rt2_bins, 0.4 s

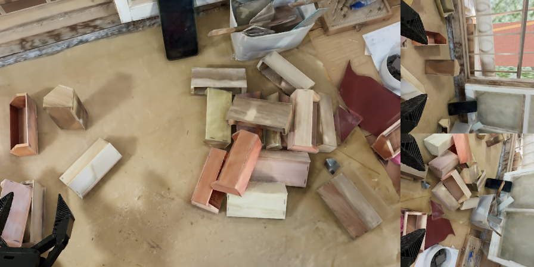R 266 -436 200, 73 34 -59, 41 -91 -1, 95. L 428 234 150, 91 -35 -21, -36 -93 2, 84. Camera 153 17 944, 33 -11 -94, -31 -95 0

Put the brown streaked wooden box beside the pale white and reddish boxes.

0 128 128 128 128 128 128 0 128 128 128 128 128 128 29
